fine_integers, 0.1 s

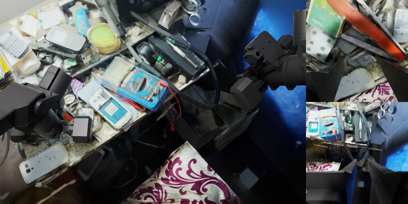R 421 -155 164, 30 47 -83, 83 -56 -1, 21. L 234 267 17, 0 1 -100, 18 -98 -1, 67. Camera 61 -9 785, 38 7 -92, 18 -98 0
42107,-15495,16434,-24418,-12894,-7350,2144,23445,26711,1666,-31180,-2758,-51,6676

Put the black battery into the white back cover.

42116,-15493,16451,-24421,-12888,-7369,2109,23419,26716,1334,-31172,-2853,-50,5218
